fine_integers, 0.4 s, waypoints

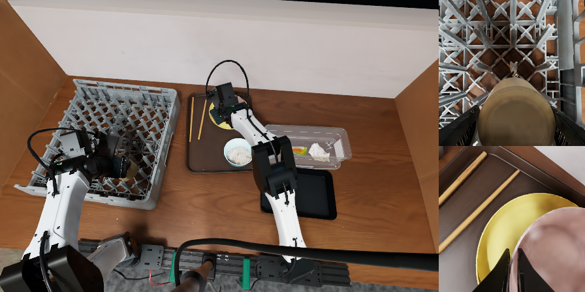R 571 17 69, 57 27 -78, 59 -79 16, 6. L 271 328 147, 48 -4 -88, -6 -100 1, 62. Camera 4 -24 849, 46 3 -89, 8 -100 1
57083,1666,6907,-27291,-9989,-10259,642,27075,32797,14710,30204,-818,7725,6248

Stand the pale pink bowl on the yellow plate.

57342,1794,7159,-27346,-9951,-10411,0,27100,32805,14735,30205,-820,7746,5126
